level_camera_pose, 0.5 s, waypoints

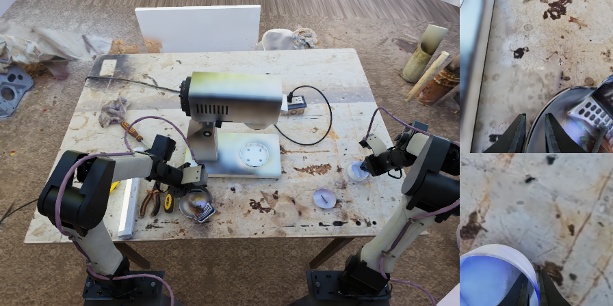R 448 823 476, -25 91 32, 91 10 41, 6. L -105 802 391, 74 67 -2, -5 3 -100, 14. Camera 856, -2 84 55, 100 2 0
R612706369475591532591510541006 L474700348574567498495503400014

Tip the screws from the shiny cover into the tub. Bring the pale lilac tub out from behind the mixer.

R613694369476591534590507542000 L474690344574567498494503400000
